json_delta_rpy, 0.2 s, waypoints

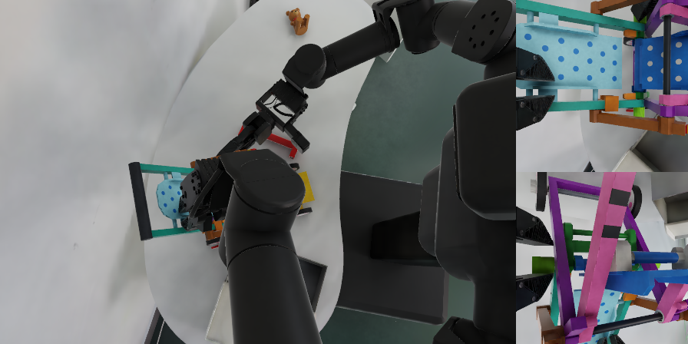R 466 -31 158, 54 84 -7, 7 4 100, 35. L 478 115 302, 38 19 -91, -45 89 0, 19. Camera 329 160 963, 5 -23 -97, -98 -21 0

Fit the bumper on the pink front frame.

{"right": {"position": {"x": -7.6, "y": -11.9, "z": 0.0}, "rotation": {"roll": -0.1, "pitch": 0.3, "yaw": -0.1}, "grip": 0.33}, "left": {"position": {"x": -4.9, "y": -1.1, "z": 15.0}, "rotation": {"roll": -0.1, "pitch": 0.1, "yaw": 0.4}, "grip": 0.18}}
